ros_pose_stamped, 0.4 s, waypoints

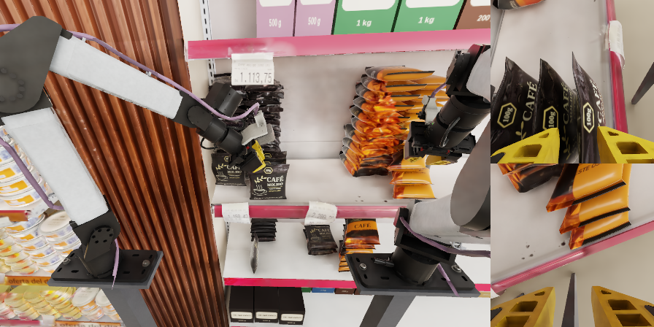R 176 -393 548, 47 -17 -87, -35 -94 0, 26. L 235 -23 513, 21 -71 -67, -97 -6 -24, 26. Camera -271 -15 801, 86 6 -50, 5 -100 -4
right_pose: {position: {x: 0.1756, y: -0.3930, z: 0.5481}, orientation: {x: 0.951, y: -0.170, z: 0.256, w: 0.044}}
right_gripper: {position: 0.0257}
left_pose: {position: {x: 0.2347, y: -0.0235, z: 0.5130}, orientation: {x: 0.631, y: -0.660, z: 0.363, w: 0.186}}
left_gripper: {position: 0.0260}

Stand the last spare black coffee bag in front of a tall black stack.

right_pose: {position: {x: 0.1749, y: -0.3938, z: 0.5478}, orientation: {x: 0.951, y: -0.169, z: 0.255, w: 0.047}}
left_pose: {position: {x: 0.2216, y: 0.0206, z: 0.5404}, orientation: {x: 0.694, y: -0.558, z: 0.425, w: 0.161}}
left_gripper: {position: 0.0255}
